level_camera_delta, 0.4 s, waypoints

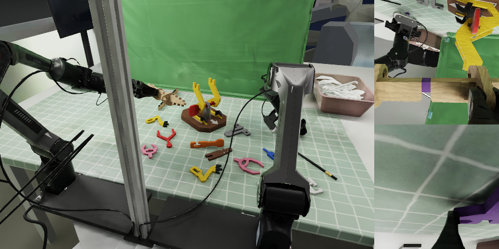R 433 508 780, 65 76 9, -13 0 99, 57. L -113 340 734, 86 37 35, -46 23 86, 8. Camera 531, 0 54 84, 100 0 0

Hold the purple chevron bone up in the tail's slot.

R399446528540528528459 L500500500500500500492
